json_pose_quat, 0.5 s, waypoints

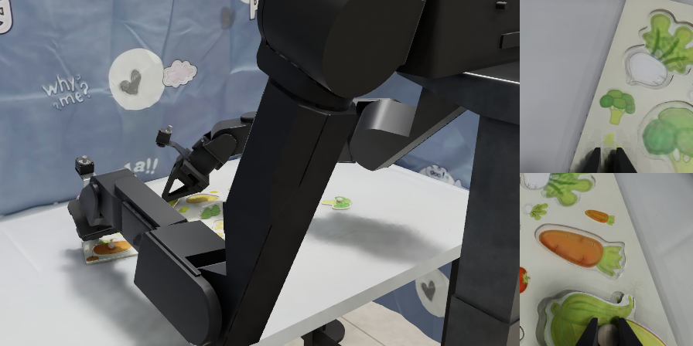R 580 95 26, 38 60 -70, 84 -54 0, 12. L 531 274 19, 69 -1 -73, -1 -100 0, 9. Camera -411 609 510, 74 -56 -37, -60 -80 0
{"right": {"position": [0.580, 0.095, 0.026], "rotation": [0.185, -0.808, -0.445, -0.338], "gripper": 0.012}, "left": {"position": [0.531, 0.274, 0.019], "rotation": [0.003, 0.929, -0.002, 0.370], "gripper": 0.009}}

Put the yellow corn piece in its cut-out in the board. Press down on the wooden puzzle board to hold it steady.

{"right": {"position": [0.576, 0.096, 0.020], "rotation": [0.182, -0.812, -0.444, -0.333], "gripper": 0.000}, "left": {"position": [0.529, 0.274, 0.011], "rotation": [0.007, 0.933, -0.001, 0.360], "gripper": 0.010}}
